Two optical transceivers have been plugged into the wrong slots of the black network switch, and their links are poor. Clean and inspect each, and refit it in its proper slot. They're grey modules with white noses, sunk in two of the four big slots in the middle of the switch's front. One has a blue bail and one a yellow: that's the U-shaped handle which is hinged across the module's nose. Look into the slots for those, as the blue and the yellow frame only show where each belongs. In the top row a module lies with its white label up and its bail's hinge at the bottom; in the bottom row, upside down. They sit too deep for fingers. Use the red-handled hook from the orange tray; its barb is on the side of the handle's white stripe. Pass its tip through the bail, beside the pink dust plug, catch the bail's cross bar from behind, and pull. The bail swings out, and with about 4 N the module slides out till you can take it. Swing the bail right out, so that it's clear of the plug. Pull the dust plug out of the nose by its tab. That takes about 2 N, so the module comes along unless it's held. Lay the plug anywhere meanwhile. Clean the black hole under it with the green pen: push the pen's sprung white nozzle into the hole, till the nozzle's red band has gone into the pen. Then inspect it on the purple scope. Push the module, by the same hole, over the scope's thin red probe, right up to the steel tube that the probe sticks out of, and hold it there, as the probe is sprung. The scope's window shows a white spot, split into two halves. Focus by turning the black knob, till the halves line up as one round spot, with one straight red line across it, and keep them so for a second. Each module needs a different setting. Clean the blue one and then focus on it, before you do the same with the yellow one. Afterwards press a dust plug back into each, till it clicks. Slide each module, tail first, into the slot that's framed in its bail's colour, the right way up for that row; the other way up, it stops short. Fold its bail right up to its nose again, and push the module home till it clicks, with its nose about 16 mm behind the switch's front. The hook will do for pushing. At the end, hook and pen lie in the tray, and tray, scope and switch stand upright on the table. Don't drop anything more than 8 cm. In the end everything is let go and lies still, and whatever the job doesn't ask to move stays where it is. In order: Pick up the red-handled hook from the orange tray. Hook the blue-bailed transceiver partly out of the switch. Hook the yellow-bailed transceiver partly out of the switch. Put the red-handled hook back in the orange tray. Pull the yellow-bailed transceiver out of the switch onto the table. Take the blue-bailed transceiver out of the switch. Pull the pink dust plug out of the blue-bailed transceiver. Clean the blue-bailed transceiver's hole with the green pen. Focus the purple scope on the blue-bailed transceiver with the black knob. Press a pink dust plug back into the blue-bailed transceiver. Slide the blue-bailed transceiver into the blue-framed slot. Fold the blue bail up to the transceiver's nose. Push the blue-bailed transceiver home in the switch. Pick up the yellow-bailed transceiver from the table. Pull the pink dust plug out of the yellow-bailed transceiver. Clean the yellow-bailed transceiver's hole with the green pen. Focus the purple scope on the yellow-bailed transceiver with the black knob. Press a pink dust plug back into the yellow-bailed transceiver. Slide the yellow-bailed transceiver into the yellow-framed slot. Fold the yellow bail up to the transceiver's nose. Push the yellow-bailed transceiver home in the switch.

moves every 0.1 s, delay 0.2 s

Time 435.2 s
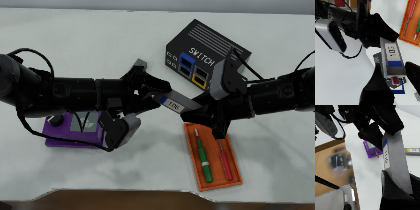C561 R518631316414550510525524594024 L509624321587542526460591488046

L498504503
L498504503
L498504502
L498503502
L498503502
L498503502
L498503502
L497503503
L498503502
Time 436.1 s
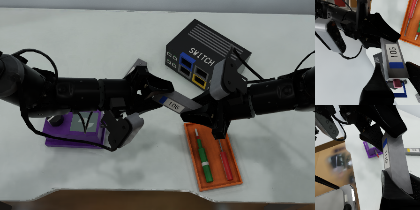C561 R518631316414550510525524594024 L509624321587543526459590488046

L498501502
L499501501
hold
L499501501501500501460
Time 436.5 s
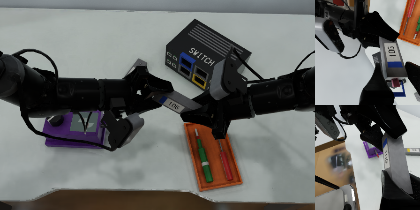C561 R518631316414550510525524594024 L509625321586543527458590488046

L499501501500500501460
L499501501500500501468
L499501501500500500471
L499501501500500500471
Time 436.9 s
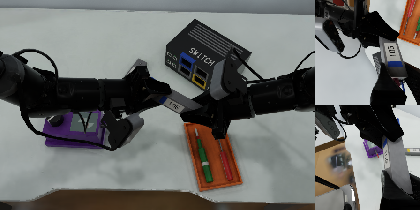C561 R518631316414550510525524594024 L509625321586543527458590488030

L499501501500500501471
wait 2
R500500500500500500525
R500500500500500500525
R500500500500500500520
hold
R501502500 L501497500
